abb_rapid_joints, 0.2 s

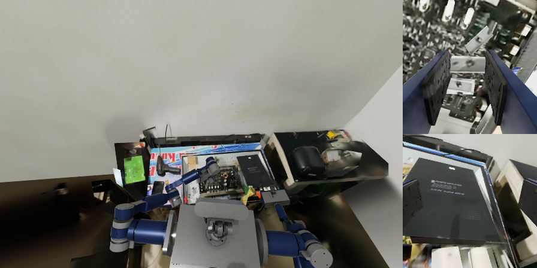R joints -138 69 120 -146 34 33 -14, 391 -390 153, 94 2 -35, 12 -96 27, 86. L joints -123 -117 145 -69 -15 109 82, 399 31 71, -1 1 -100, -56 83 1, 29. Camera -90 54 1206, 64 4 -77, 7 -100 1
T_ROB_R: MoveAbsJ [-138.0,68.7,119.8,-145.8,34.0,33.3,-13.9], vmax, fine, tool0;
T_ROB_R: g_MoveTo 86.0;
T_ROB_L: MoveAbsJ [-123.3,-116.9,145.3,-69.2,-14.6,109.3,82.4], vmax, fine, tool0;
T_ROB_L: g_MoveTo 28.7;

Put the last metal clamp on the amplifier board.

T_ROB_L: MoveAbsJ [-127.6,-121.6,144.0,-57.2,-15.3,103.0,84.7], vmax, fine, tool0;
T_ROB_L: g_MoveTo 0.5;
